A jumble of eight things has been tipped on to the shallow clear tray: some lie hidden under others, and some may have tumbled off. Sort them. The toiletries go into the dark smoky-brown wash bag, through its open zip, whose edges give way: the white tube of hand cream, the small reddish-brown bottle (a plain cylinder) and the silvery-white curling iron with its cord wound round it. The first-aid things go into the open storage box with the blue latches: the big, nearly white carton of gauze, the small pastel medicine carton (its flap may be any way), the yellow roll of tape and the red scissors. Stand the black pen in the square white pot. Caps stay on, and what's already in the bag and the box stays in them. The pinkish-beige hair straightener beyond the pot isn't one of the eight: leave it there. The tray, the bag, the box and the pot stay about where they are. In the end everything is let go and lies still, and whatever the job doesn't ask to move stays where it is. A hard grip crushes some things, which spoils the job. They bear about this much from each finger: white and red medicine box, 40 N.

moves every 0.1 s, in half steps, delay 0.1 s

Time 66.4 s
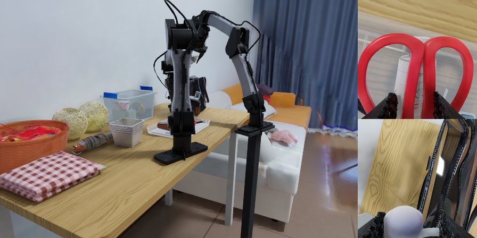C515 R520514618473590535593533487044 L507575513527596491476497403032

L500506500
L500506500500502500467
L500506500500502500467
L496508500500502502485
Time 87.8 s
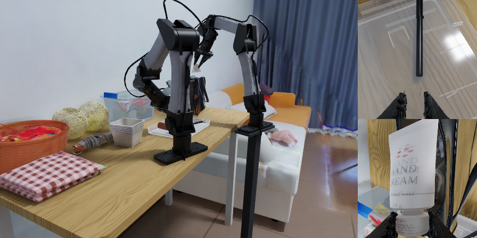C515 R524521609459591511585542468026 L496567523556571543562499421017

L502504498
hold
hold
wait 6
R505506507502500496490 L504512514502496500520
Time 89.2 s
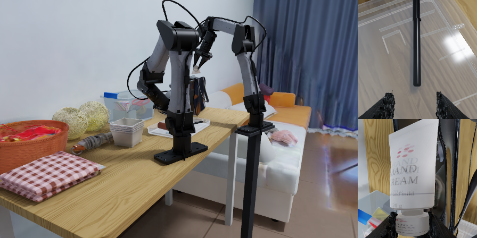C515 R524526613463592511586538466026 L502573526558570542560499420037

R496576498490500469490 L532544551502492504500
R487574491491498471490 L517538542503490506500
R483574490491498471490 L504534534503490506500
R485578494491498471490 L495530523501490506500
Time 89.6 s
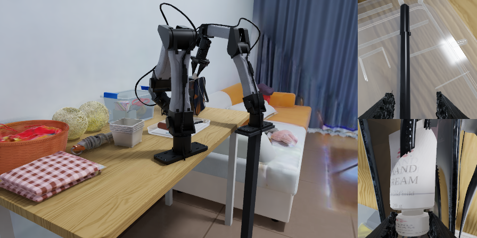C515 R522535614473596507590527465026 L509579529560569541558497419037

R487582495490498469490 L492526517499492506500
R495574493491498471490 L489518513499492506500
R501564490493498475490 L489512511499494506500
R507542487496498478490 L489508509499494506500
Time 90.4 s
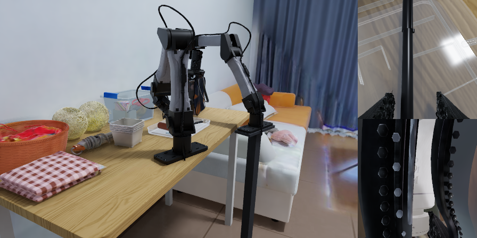C515 R520551615490600501593510464026 L509582530559569542560497420037

R508514479494498487490 L492504503498496504500
R508506479495496489490 L494504501
R508506479495496489490 L496504498
R508506479495496489490 L496504498
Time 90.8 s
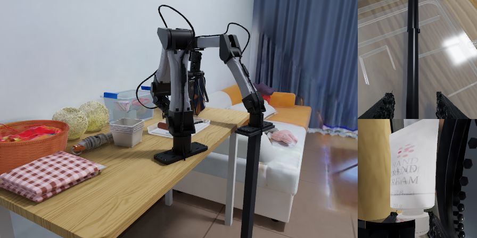C515 R520553615492600500593508464026 L509582531558569543561498421037

R508506479495496489490 L496504498
R506506481495498491490 L496504498
R507504487497498492490 L496504498
R505502493 L496504498
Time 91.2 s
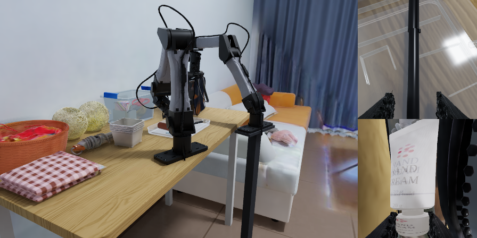C515 R521553613495600499594504465026 L509582531558569543561498421037

R506500497 L496504498
L498502498
L498502498
L498502498
L498502498
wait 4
L498502500500498502463
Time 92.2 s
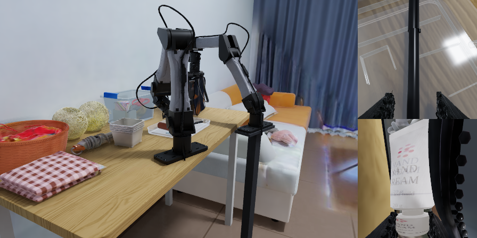C515 R521553613497600498594503465026 L509582531558569543561498421037

L498502500500498502463
L502502496498500500484
L503502494498500498489
L503502494498500498489
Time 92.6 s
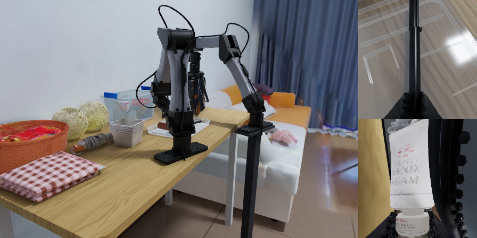C515 R521553613497600498594503465026 L508582532556570544561500421011

L503500494498500498489
L503500494
L503502494
L503502494
L503502494
L503500494
L503502494
L503500494
L503502494
L503502494
L503502494
L503502494
L503502494
L503502494
R500498500500500502514 L506488485492500497490
R500498500500500502507 L507474477488500497490
R498498502500500502506 L502454462480502502490
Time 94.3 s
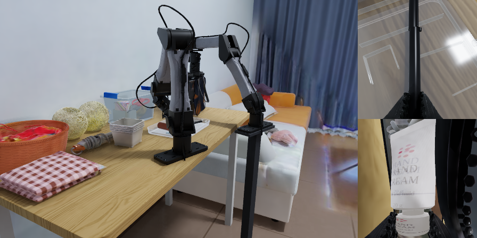C515 R521554612497600498594502466029 L508582532556570544561500421011

R494498503 L496434450476502505490
R488484503501500512500 L471408427468506520490
R484472504504500520500 L453386409463510530490
R484440502507500529500 L425366394459512547490
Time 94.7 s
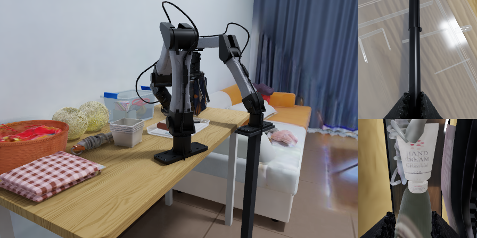C515 R522554612497600498594502466032 L502574524545584531563495423011

R486408498510498537500 L411360377452512556490
R498382498513498543500 L404366368445512565490
R510372499515498545500 L400370364442510571490
R507382493517494540500 L396376367446506577490
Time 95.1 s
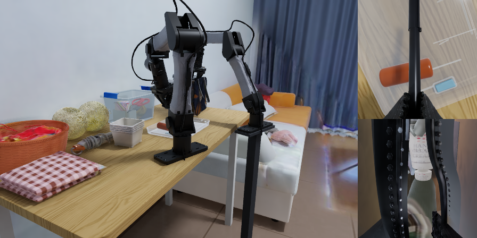C515 R523542612484599503592516464033 L484554512511599510563501422011

R498396486518490536500 L392378369455504584490
R480424452522480532500 L397384371462502587490
R471448421525472527500 L397388375466502586490
R461474388535464528500 L404404380462504575490
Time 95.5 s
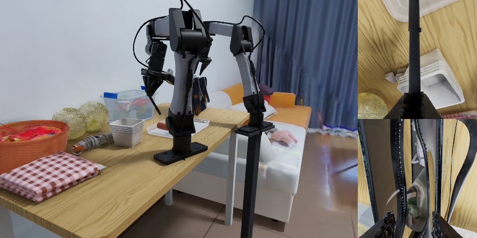C515 R526531606475597508590526466033 L470541498473596491562510422011

R441480374546454535500 L410420385461504561490
R439494372552452536500 L428452398459504533490
R437498386558452536500 L447482409460504507490
R436508395564456535500 L472504435471504493490
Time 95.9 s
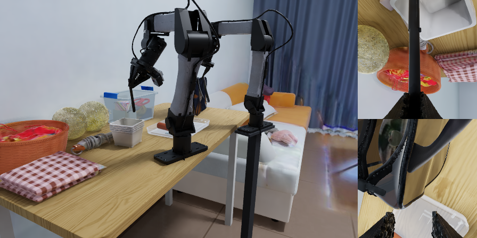C515 R525535578466593512593535491033 L455531482447581473560513421011

R434514397566458535500 L489514459481506490490
R432516397567462537500 L502514482489506491490
R428510398565468541500 L505508493497506494490
R423510394563472541500 L504502500502504496490
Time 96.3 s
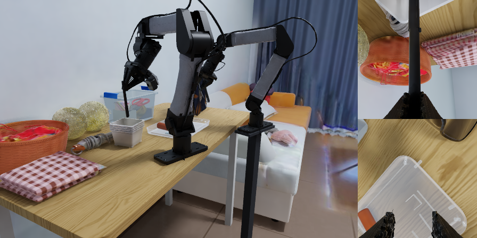C515 R522546553455587523588537530033 L452532475449578463561502421011

R423510388559474544500 L504502502504504496490
R422516382553476542500 L504500502504504496490
R422524378549478539500 L504500502504504496490
R424534384540484534500 L504500502506502495490
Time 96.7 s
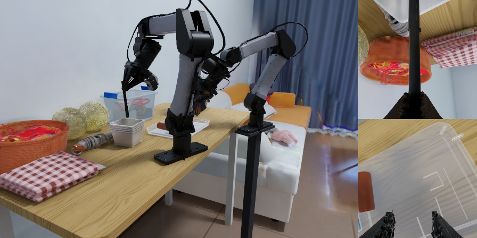C515 R517557530442575532572529563033 L452533475449578463560501420011

R429536387534486530500 L504502504506502497490
R433528409523490528500 L504500504506502497490
R437522423517492524500 L505500506506500499490
R444508446508496521500 L504500504
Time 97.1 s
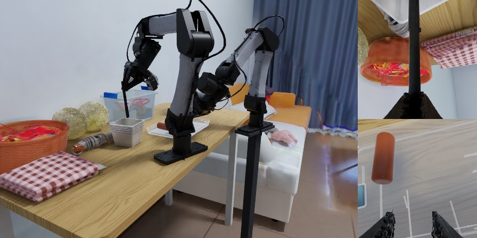C515 R512570513437567538562515577033 L452533474450578463559501420011

R449496456502498520500 L502500504
R452478465496500521500
R456472471496500521500
R463470474496500519500
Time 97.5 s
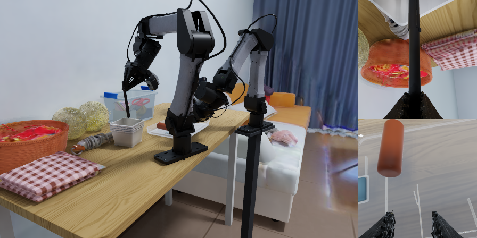C515 R509574510435565540561512579033 L453533475450579464559501420011

R465474476496500517500
R467476476496500517500
R467476476496500517500
R471478479496500515500
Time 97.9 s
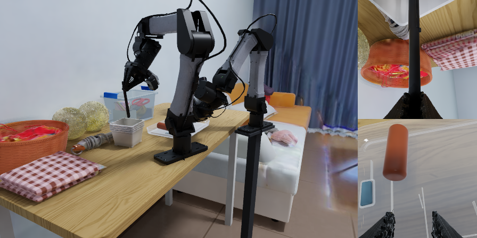C515 R508573509434563540560514579033 L453533475450579464560501420011

R483484488497500508500
R491492495
hold
hold
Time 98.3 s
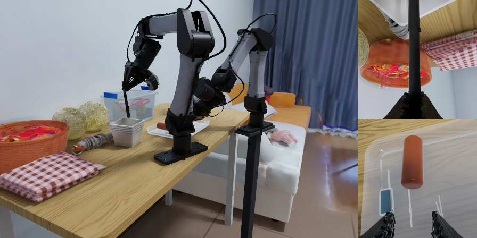C515 R505570507430560539560519578033 L453533475450579464560502420011

hold
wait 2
R484506500500498500517 L504498502497498510490
R466510498498494502517 L506496503492496519490
R447524508498496504509 L510518501490498521490
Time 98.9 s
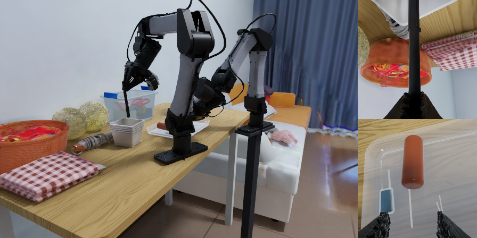C515 R504571507430560539559518579049 L453533476448578465560505420011

R432534518496496502500 L513542488490500517490
R436538523494496501500 L513562474491500511490
R446534518494496501500 L507564475495500509490
R455524509492494501500 L502556482499500508490
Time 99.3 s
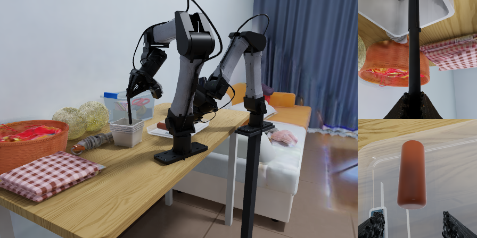C515 R496577512431559542561516578049 L457542473445574462560503420011

R460522507492494501500 L499552488499500506490
R468518506494494499500 L497544492497500506490
R472516505494496499500 L495538494497500506490
R482512500494496499500 L495530494494500505490
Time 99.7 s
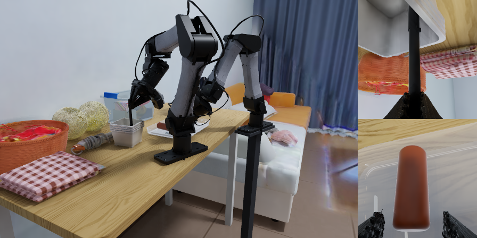C515 R492580514431559542560516578049 L458549472445574462560503420011

R488508499494496499500 L497522492494502505490
R492506499494496499500 L497512492494502505490
R494506499494496499500 L497508492494502503490
R494508499494496497500 L497502492494502503490
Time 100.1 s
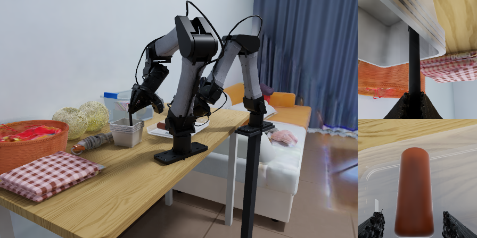C515 R491580514430558542560516578049 L458552472445574462560504420011

R494508501494496497500 L497502492492502503490
R496506500494496497500 L499502490492502503490
R498504498 L499502490492502503490
R500504496 L499502492494502501490
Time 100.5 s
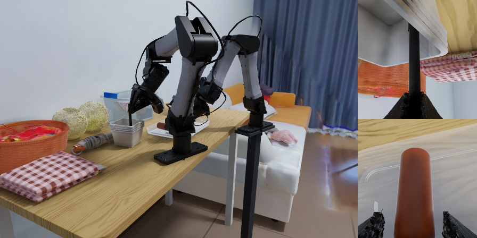C515 R490581514430560539560517578049 L457552471444574462560504420011

L499502494
L502502496
L502502498
hold
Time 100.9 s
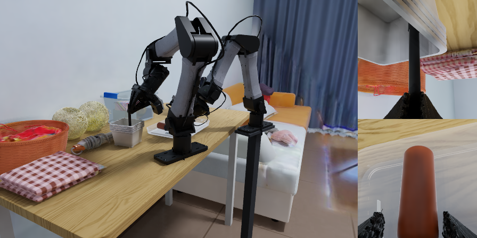C515 R490581514430561538559518579049 L457552471443572461560504420011

hold
hold
hold
hold
hold
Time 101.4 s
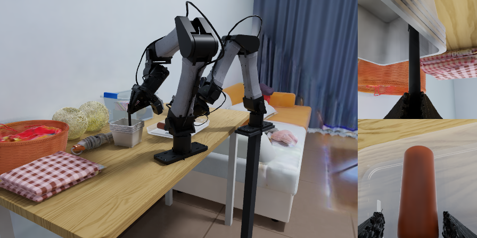C515 R490581514430561538559518579049 L457552471443572461560504420011

R502500502500502500460
R502500502500502500460
R502500502500502500470
R502500502502502500473
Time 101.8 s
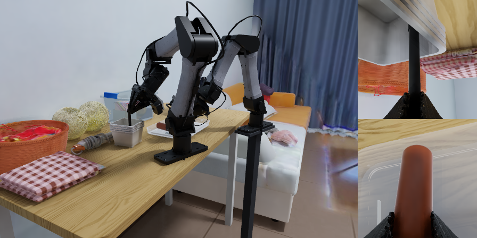C515 R490581514430561538559518579028 L457552471443572461559503420011

R502500502502502500473
R502500502502500500473
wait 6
R502500504
R502500504
hold
hold
hold
hold
hold
R509492505502502496490 L500502500500498500522
R513482507503502494490 L500502500500498500522
R517454510501502490490 L500500498498500500518
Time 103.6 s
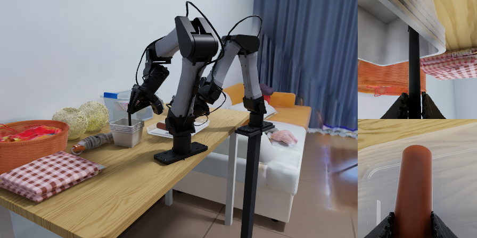C515 R490581514430561538559518579028 L457553471443573461559503420022

R520426514497504490490 L500498498
R519388526483508494490 L500498496496498500500
R514360537470514499490 L501498492
R520350556456520503490 L511486493496496500500
